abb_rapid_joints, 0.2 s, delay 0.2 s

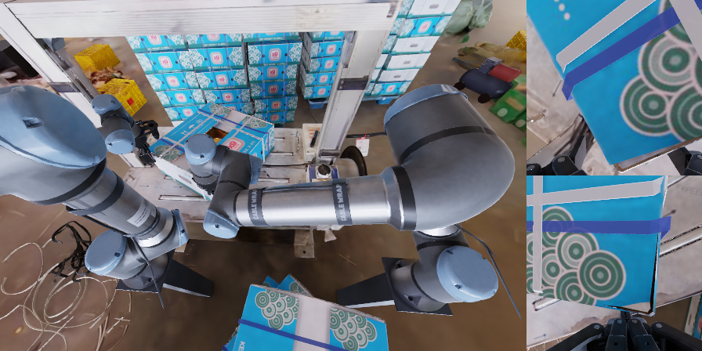R joints -6 -123 -80 -53 81 107, 250 256 147, 18 22 -96, -39 -88 -27, 0. L joints -59 -86 -130 -42 91 88, 448 593 133, 18 12 -98, -82 -53 -22, 88. Camera -115 3 757, 59 7 -80, 7 -100 -4
T_ROB_R: MoveAbsJ [-5.6,-123.0,-80.0,-53.1,81.1,107.3], vmax, fine, tool0;
T_ROB_R: g_MoveTo 0.1;
T_ROB_L: MoveAbsJ [-58.6,-85.7,-129.8,-41.7,90.6,88.0], vmax, fine, tool0;
T_ROB_L: g_MoveTo 87.5;

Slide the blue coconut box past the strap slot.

T_ROB_R: MoveAbsJ [-5.0,-121.6,-84.4,-50.2,81.0,107.9], vmax, fine, tool0;
T_ROB_R: g_MoveTo 0.0;
T_ROB_L: MoveAbsJ [-58.8,-85.9,-130.1,-41.4,90.7,87.8], vmax, fine, tool0;
